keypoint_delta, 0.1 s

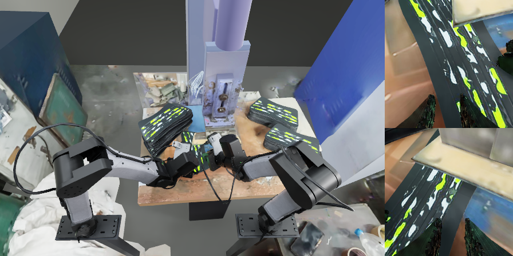R 64 837 449, -53 66 53, 80 17 58, 25. L -19 837 416, 27 71 65, 96 -15 -23, 25. Camera 853, 0 82 57, 100 0 0

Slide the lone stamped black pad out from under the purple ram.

R500503496505508496498507491 L505507501489505499497501497
